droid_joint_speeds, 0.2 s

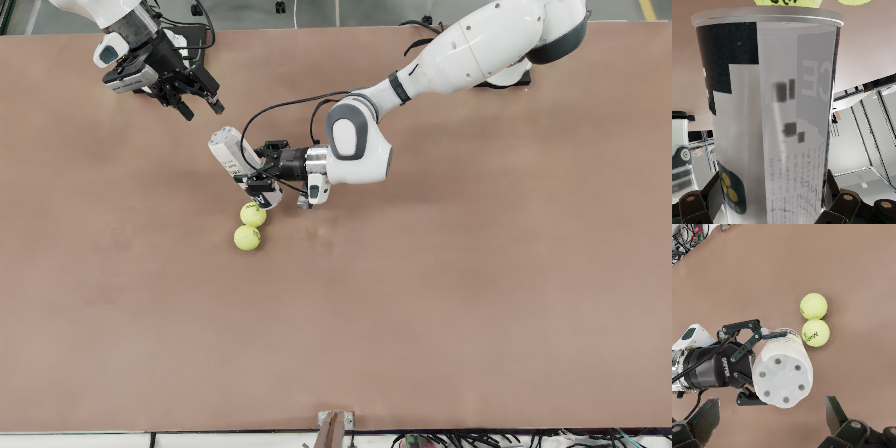R joints 17 -38 17 -157 35 146 26, 367 -247 329, 31 39 -87, -18 -87 -46, 85. L joints -18 54 -47 -89 -86 154 -23, 416 -202 196, -14 -96 -26, 95 -20 25, 75. Camera 864 34 1031, -34 -2 -94, 1 100 -2

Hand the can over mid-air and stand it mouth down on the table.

[0.03, 0.11, 0.03, -0.03, 0.06, 0.15, -0.03, 0.00, 0.00, 0.01, -0.01, 0.01, -0.02, 0.01, 0.00, 0.59]
